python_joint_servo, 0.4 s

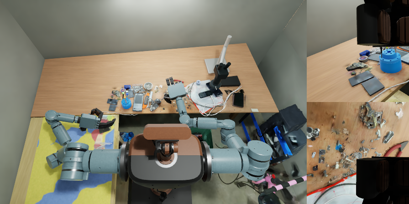R joints 147 -93 -9 70 -32 -70 -90, 523 -78 133, 5 -13 -99, -97 23 -8, 144, tips -78 -43 124, -125 -204 92, -100 -216 87, -14 -82 61, 5 -92 53. L joints -93 -52 -126 80 -103 -130 -16, 366 424 128, 94 4 -35, 3 -100 -1, 147, tips -81 47 121, -118 210 87, -92 222 82, -12 82 61, 8 92 53. Camera -181 35 1255, 50 1 -87, 0 -100 -2
right.servo_j([2.573, -1.621, -0.150, 1.229, -0.558, -1.226, -1.576])
right.gripper.move(0.144)
right.move_thumb(-0.078, -0.043, 0.124)
right.move_index(-0.125, -0.204, 0.092)
right.move_middle(-0.100, -0.216, 0.087)
right.move_ring(-0.014, -0.082, 0.061)
right.move_little(0.005, -0.092, 0.053)
left.servo_j([-1.622, -0.900, -2.203, 1.397, -1.803, -2.268, -0.276])
left.gripper.move(0.147)
left.move_thumb(-0.081, 0.047, 0.121)
left.move_index(-0.118, 0.210, 0.087)
left.move_middle(-0.092, 0.222, 0.082)
left.move_ring(-0.012, 0.082, 0.061)
left.move_little(0.008, 0.092, 0.053)

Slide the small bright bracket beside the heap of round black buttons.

right.servo_j([2.603, -1.615, -0.151, 1.153, -0.492, -1.099, -1.579])
right.gripper.move(0.104)
right.move_thumb(-0.076, -0.057, 0.119)
right.move_index(-0.105, -0.171, 0.114)
right.move_middle(-0.081, -0.184, 0.110)
right.move_ring(-0.014, -0.082, 0.062)
